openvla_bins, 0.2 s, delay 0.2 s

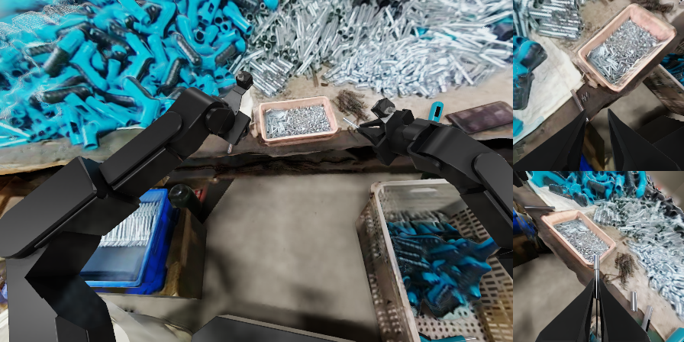R 246 -96 560, -44 -35 83, 64 -77 1, 8. L -38 -103 585, 35 3 94, 79 53 -31, 31. Camera 1149, -8 -50 -86

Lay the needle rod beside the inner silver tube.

112 130 126 145 128 105 0 137 131 118 132 138 152 83
